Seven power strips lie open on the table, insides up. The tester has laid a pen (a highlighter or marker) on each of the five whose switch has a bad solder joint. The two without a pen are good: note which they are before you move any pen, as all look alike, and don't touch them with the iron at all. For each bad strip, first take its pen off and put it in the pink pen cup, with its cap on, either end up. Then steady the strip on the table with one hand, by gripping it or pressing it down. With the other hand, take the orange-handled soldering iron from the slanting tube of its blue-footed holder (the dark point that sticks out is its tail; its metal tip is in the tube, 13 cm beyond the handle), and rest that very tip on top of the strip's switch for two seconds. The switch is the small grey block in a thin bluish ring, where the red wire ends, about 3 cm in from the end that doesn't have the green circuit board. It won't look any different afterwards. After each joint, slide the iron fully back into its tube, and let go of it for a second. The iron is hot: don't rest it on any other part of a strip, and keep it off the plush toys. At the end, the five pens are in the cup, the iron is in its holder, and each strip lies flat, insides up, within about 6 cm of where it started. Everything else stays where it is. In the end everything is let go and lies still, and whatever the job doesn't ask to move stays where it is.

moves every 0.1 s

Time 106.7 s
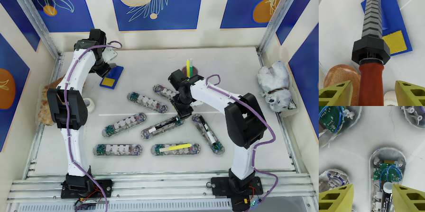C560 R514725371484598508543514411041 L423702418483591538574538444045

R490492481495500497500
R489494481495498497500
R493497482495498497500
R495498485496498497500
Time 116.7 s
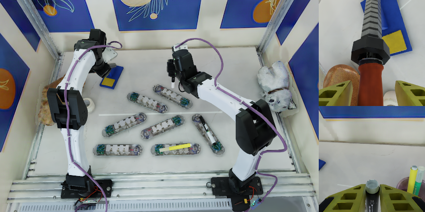C560 R510682415478544587598508520014 L423702418483591538574538444045

R498451533524485499490
R502467537518490500490
R501477535513493501490
R499482536510495502490
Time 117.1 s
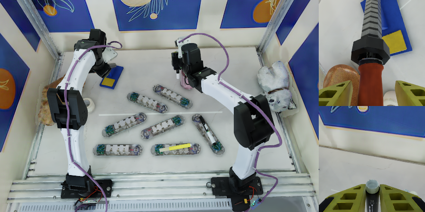C560 R514682424474540588596501528014 L423702418483591538574538444045

R497478533510495503490
R497473532510496504490
R496471523510496505490
R497472520509497505490
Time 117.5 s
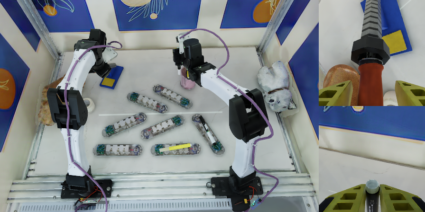C560 R515684432473539588596500529014 L423702418483591538574538444045

R497473518509498505490
R497473520509499504490
R498475519509499504490
R498475517509499504490
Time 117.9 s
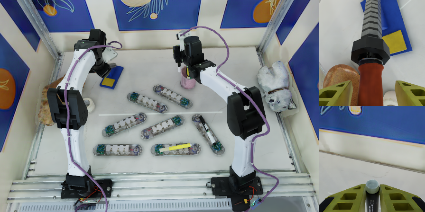C560 R515684436473539588596501529014 L423702418483591538574538444045

R498475516508499504490
R499475516508499504490
R499474516508499504490
R499476513508499503490
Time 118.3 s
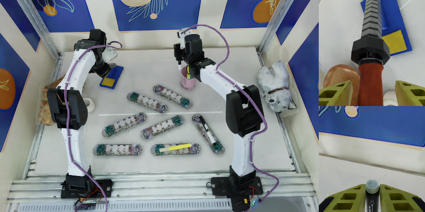C560 R516684439474538589596501528014 L423702418483591538574538444045

R497477510507498503490
R496477507507498503490
R496476506507498503490
R496476506507498503490
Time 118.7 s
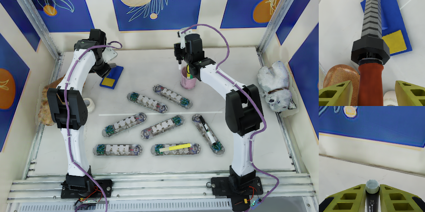C560 R517684440474537589596501528014 L423702418483591538574538444045

R496476506507498503490
R496479506507498503490
R498485504505499503490
R498490503504499502490
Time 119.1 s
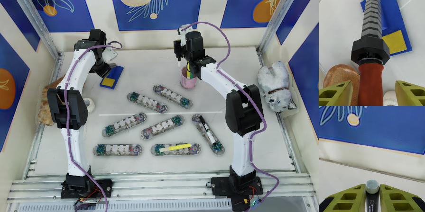C560 R516680441472534590596501529014 L423702418483591538574538444045

R499492502503500502490
R499494502503500501490
R500496501
R500498501
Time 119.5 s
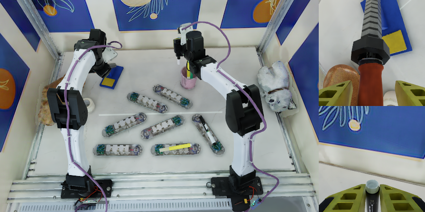C560 R516678441471531591595502530014 L423702418483591538574538444045

hold
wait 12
R502489496503500501490
R503477493506500502490
R509461483512500505490
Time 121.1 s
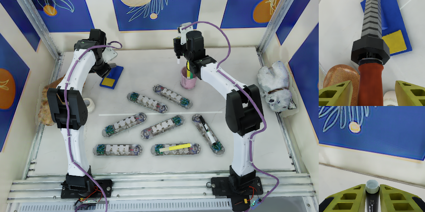C560 R516678442471530591595501530014 L423702418483591538574538444045

R515446472518500507490
R521445461520500507490
R521441459522499508490
R517447465520499507490
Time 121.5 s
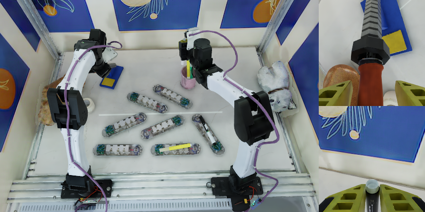C560 R521672432471518594596502529014 L423702418483591538574538444045

R512465472514499505490
R509480478509499503490
R507490479505499502490
R507491480503499501490
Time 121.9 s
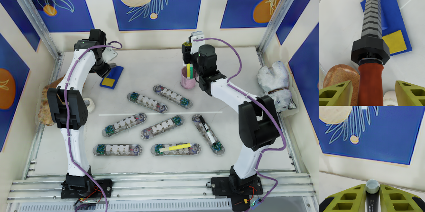C560 R524672428471514595596502529014 L423702418483591538574538444045

R507487481504499502490
R506483482504499502490
R506483483505499502490
R505484484504499502490
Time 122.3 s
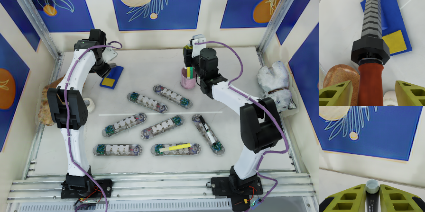C560 R525674426471514595596502529014 L423702418483591538574538444045

R505486484504499502490
R505486485503499501490
R504483486504499502490
R503482488504499502490
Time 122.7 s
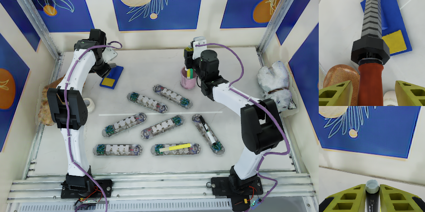C560 R526675424472515595596502528014 L423702418483591538574538444045

R503482488504499502490
R502482489504499502490
R502482489504499502490
R502482489504499502490
R502482491504499502490
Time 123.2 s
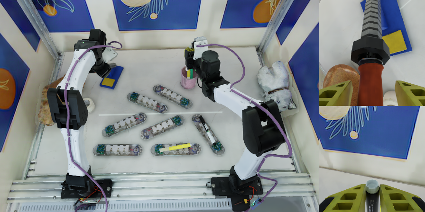C560 R527673423471513595596502529014 L423702418483591538574538444045

R501487494503499501490
R500496497
R500504500
R500506500
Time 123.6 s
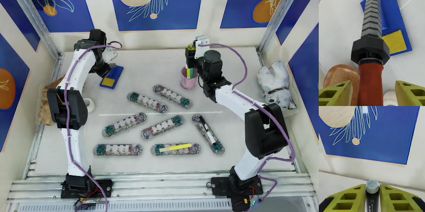C560 R527669421470510595595502530014 L423702418483591538574538444045

R500505501
R500505501
R500505501
R500504501
R500504501
R500504501
R500504501
R500504501
R499504501
R499504501
R499504501
R499503500
R500503500
R499504501
R498513502497500499490
R498522504495500499490
R496536507493500498490
R495548508490500497490
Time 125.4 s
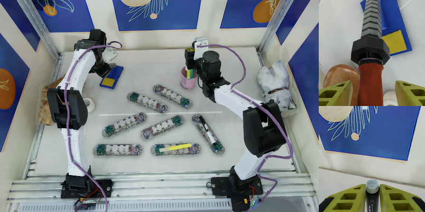C560 R526675423470514595596502530014 L423702418483591538574538444045

R496541506492500497490
R496540505492500497490
R497538505492500497490
R497533505493500498490
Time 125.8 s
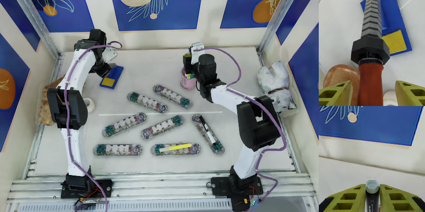C560 R526686425471523593596501530014 L423702418483591538574538444045

R497534504493500498490
R496529504494500498490
R496526503495500499490
R497522503496500499490
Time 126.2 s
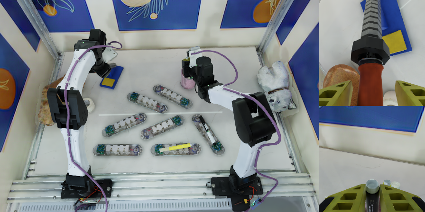C560 R525695425472529591596501530014 L423702418483591538574538444045

R498518503497500499490
R498514502
R498513502498500500490
R497513502498500500490
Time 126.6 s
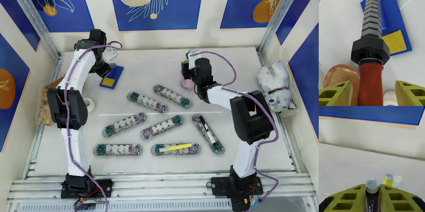C560 R525699426472532590596500530014 L423702418483591538574538444045

R498513502498500500490
R498510502
R498508502
R498507501499500500490
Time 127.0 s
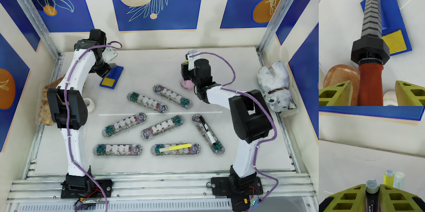C560 R525701426472534590596500530014 L423702418483591538574538444045

R498506501
R498505501
R498505501499500500514 L500500500500500500460
R498505501499500500512 L499500500500500500460
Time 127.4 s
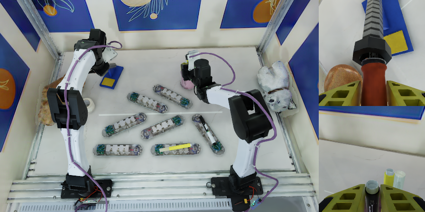C560 R525702426472534590596500530021 L423702418482591538574538445026

R498504501500500500509 L500500500500500499474
R499502501 L500500500500500499475
R499499502 L501500500500500499475
R500497502
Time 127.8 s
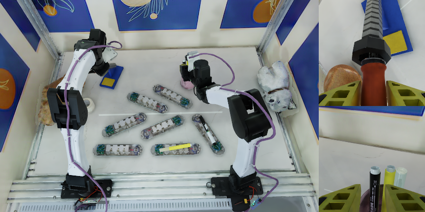C560 R525704426472535589596500530025 L423702418482591538574538445025

R500497502
R500496502
R500496501
R500496501
R500496501
R500497501
R500497501
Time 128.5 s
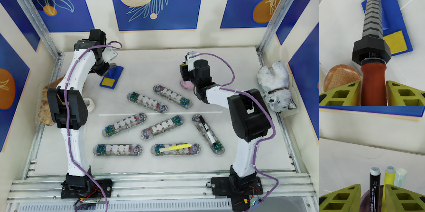C560 R525703426472534590596500530025 L423702418482591538574538445025

R500498501
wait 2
R500491500501500501500
R500483499503500502500
R502469494506500503500
R504455489509500504500
R505454488509500504500
